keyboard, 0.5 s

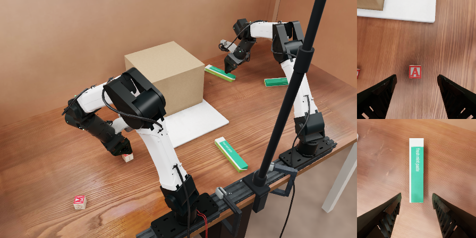R 241 781 1273, -30 92 26, 67 1 75, 61. L -192 772 755, 42 86 28, 59 -2 -81, 69. Camera 844, 0 65 76, 100 1 0

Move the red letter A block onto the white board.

R> x1 L> d1 f28 w4 e1 x1
